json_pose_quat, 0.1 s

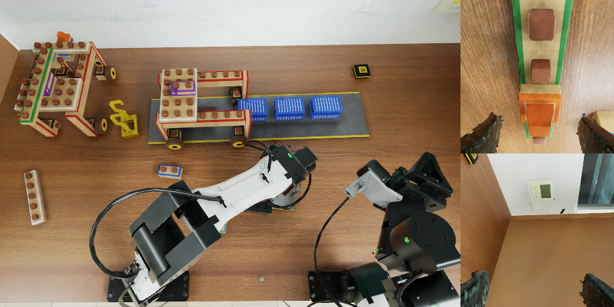R 225 -304 286, 88 -45 -14, 9 -13 99, 65. L 217 -3 58, 3 26 -96, -100 10 -1, 54. Camera 60 36 785, 36 1 -93, 0 -100 -1
{"right": {"position": [0.225, -0.304, 0.286], "rotation": [0.545, 0.659, 0.369, 0.365], "gripper": 0.065}, "left": {"position": [0.217, -0.003, 0.058], "rotation": [0.100, -0.666, 0.734, 0.087], "gripper": 0.054}}

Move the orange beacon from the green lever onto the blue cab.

{"right": {"rotation": [0.545, 0.659, 0.369, 0.364]}, "left": {"position": [0.218, 0.001, 0.043], "rotation": [0.101, -0.666, 0.734, 0.088], "gripper": 0.053}}
